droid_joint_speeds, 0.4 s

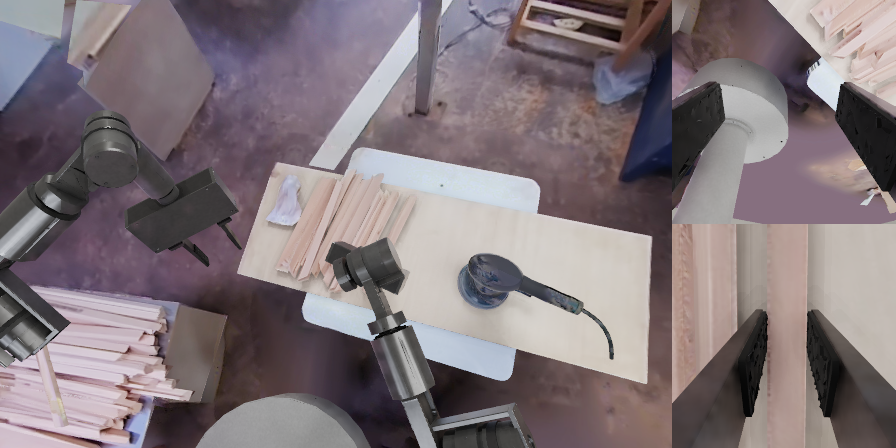R joints 144 -90 -127 -52 15 84 47, 607 -204 35, 32 -11 -94, -32 -95 0, 21. L joints -147 -103 136 -57 -51 107 -88, 538 97 262, -25 -17 -95, 57 -82 0, 64. Camera 368 -272 984, 32 19 -93, 15 -98 -14

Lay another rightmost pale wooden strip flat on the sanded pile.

[-0.04, 0.00, -0.04, -0.59, 0.13, 0.44, -0.24, 1.00, 0.00, 0.00, 0.00, 0.00, 0.00, 0.00, 0.00, 0.32]
